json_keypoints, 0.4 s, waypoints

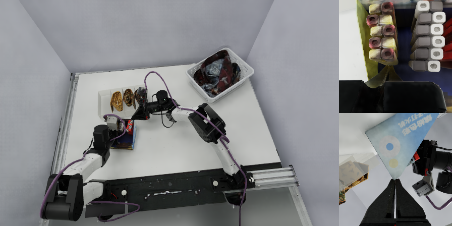R 355 158 106, -3 99 -10, -87 2 49, 0. L 298 271 35, 80 -8 -60, -14 -99 -5, 0. Camera -128 -1 987, 48 -3 -87, -9 -100 -2
{"right": {"points": [359.3, 38.2, 117.7, 363.8, 157.4, 101.0, 346.4, 157.8, 110.9]}, "left": {"points": [202.3, 280.9, 106.9, 296.5, 260.9, 34.6, 299.4, 280.6, 35.7]}}

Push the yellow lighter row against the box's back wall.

{"right": {"points": [355.9, 35.7, 108.9, 359.6, 154.2, 88.1, 342.6, 154.9, 98.6]}, "left": {"points": [207.7, 280.5, 110.5, 305.3, 260.2, 43.0, 308.2, 280.0, 44.1]}}
